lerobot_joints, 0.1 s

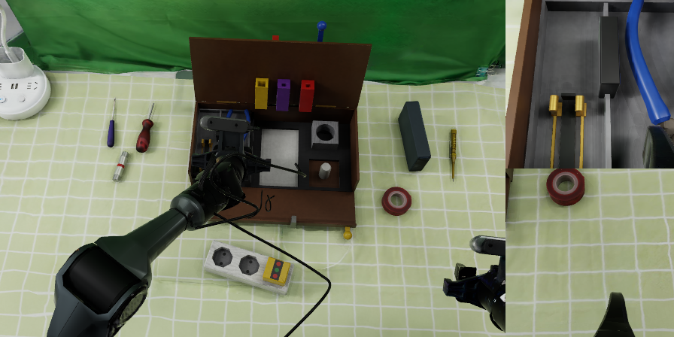R joints -16 55 -37 16 42 -24, 249 -328 176, 57 1 -82, 1 -100 -1, 47. L joints -35 120 -85 45 30 -65, 483 78 70, 65 -2 -76, -2 -100 1, 19. Camera 11 9 1027, 42 3 -91, 7 -100 0
{"right_j1.pos": -15.8, "right_j2.pos": 55.2, "right_j3.pos": -37.3, "right_j4.pos": 15.6, "right_j5.pos": 42.5, "right_j6.pos": -23.6, "right_grip.pos": 47, "left_j1.pos": -34.7, "left_j2.pos": 120.4, "left_j3.pos": -84.7, "left_j4.pos": 45.0, "left_j5.pos": 29.8, "left_j6.pos": -65.4, "left_grip.pos": 19}

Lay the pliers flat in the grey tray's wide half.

{"right_j1.pos": -15.7, "right_j2.pos": 55.8, "right_j3.pos": -37.3, "right_j4.pos": 15.4, "right_j5.pos": 42.4, "right_j6.pos": -23.5, "right_grip.pos": 49, "left_j1.pos": -35.0, "left_j2.pos": 120.9, "left_j3.pos": -83.2, "left_j4.pos": 49.5, "left_j5.pos": 29.1, "left_j6.pos": -70.3, "left_grip.pos": 5}
